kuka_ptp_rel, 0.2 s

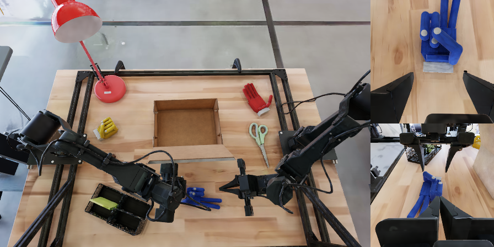R joints 44 88 28 27 37 22, -173 -129 100, -3 90 -44, 100 3 -1, 0. L joints -26 115 77 -25 -11 -19, -179 27 52, -3 -47 -88, -100 9 -1, 65. Camera -253 8 834, 40 -2 -92, -2 -100 1

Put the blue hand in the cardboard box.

L: PTP_REL {A1 0.22, A2 0.15, A3 -0.39, A4 0.47, A5 0.42, A6 0.65}
L: GRIP(65.8)
